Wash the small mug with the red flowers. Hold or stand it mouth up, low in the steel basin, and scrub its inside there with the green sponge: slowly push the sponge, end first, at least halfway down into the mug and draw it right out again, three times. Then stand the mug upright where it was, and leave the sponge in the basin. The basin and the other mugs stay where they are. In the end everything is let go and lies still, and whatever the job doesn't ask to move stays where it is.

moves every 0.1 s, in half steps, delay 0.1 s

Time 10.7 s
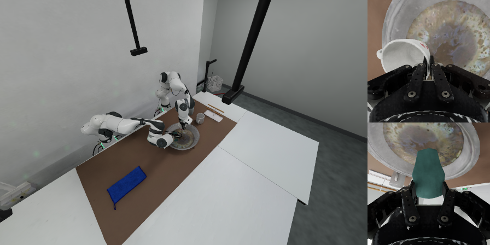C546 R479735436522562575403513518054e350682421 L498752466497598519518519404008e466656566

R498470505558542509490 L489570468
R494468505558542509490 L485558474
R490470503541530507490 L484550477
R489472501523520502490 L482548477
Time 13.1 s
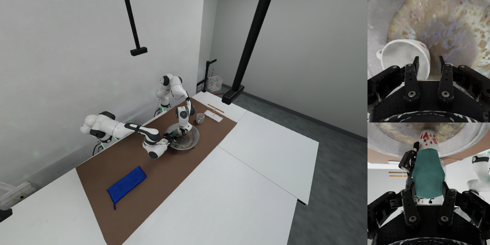C546 R478731437538537584410497543054e342676416 L496765462496598518520518404040e469662561

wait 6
L498474501
L498450501
L504398505
L508354512
R509502518 L545364542
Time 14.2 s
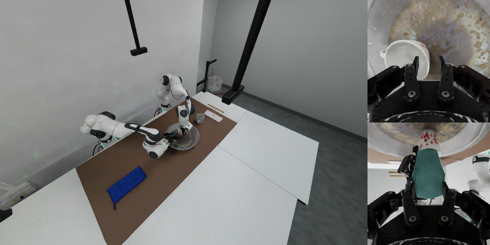C546 R479731437539537584410497543054e343676416 L498756461498598518521518404040e468660562

R516500537 L580392572
R534500575 L604442594500502509500
R548500603 L615480604501502511500
R560502628 L593500590501502511500
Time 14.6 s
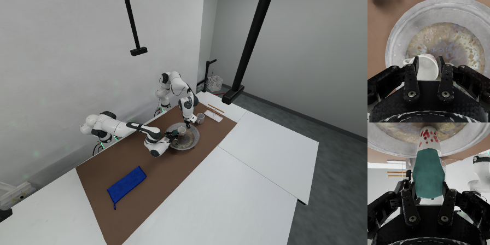C546 R482732444538538584409498542054e345677419 L515742471501598518522517404040e468657567

R567500641 L565506573501502511500
R564502631 L524502544498504510500
R560502618 L497496521497504508500
R546514580 L483494511496504506500
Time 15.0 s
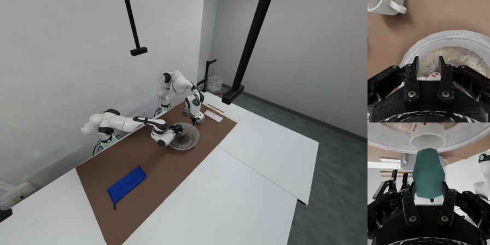C546 R492733467538539584409498542054e351680427 L525744479499598520522519404040e470656570

R533524549 L479492508496504506500
R520520517 L479492508496504506500
R508510498 L479492508496504506500
R505498491 L486494507498504505500
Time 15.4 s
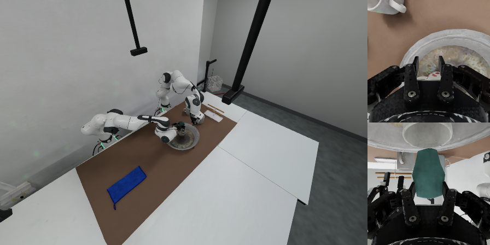C546 R495738474538538584409497542054e355683430 L524744479497598519521519404040e470656571

R501490493 L493496508
R500488496 L499498507
R498490496 L502502504
R497492499
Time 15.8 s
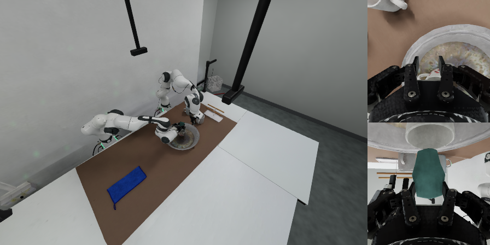C546 R496737473539538584410497543054e355684430 L522743481496598519519519404040e469655572

R496494500
R496496500 L501502497
R496500500 L500500496
R496502500 L500500496
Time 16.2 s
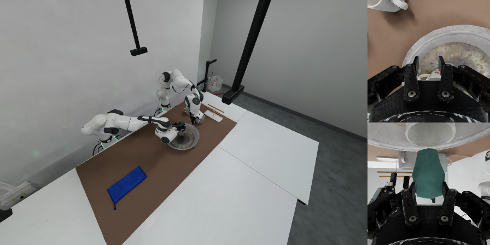C546 R496736473539537585410497543054e355684430 L523743481496598519519519404040e469654572

R496504500 L500500496
R496506500 L500500496
R494506501 L500500496
R496506500 L500500496
R496504500 L500500496
R496502500 L500500496
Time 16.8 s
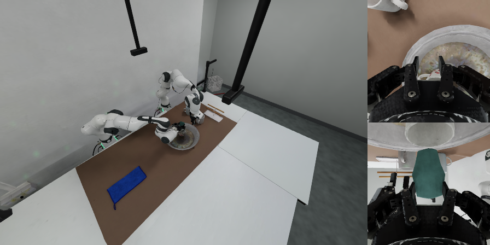C546 R496736473539537585410496543054e355684429 L523743481496598519519519404040e469654572

L500500496
L500500496
L500500496
L500500496
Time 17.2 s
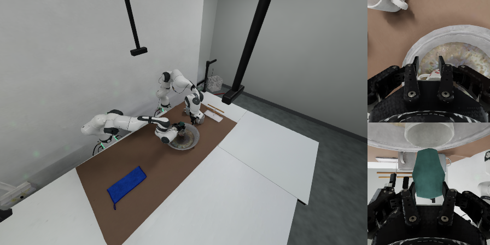C546 R496737473538537585410496543054e355684429 L523743481496598518519519404040e469654572

R498500505 L500500496
R499502512
R499508512
R499516507
R500526504
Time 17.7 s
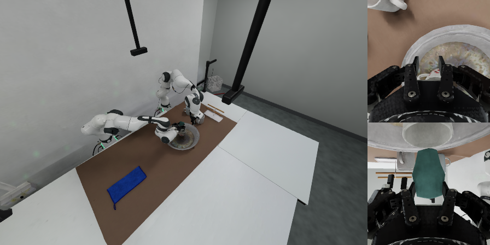C546 R495737474538537585410496542054e355684429 L523743480496598518519519404040e469655572

R501534502
R503536501
R504538498
R507540496
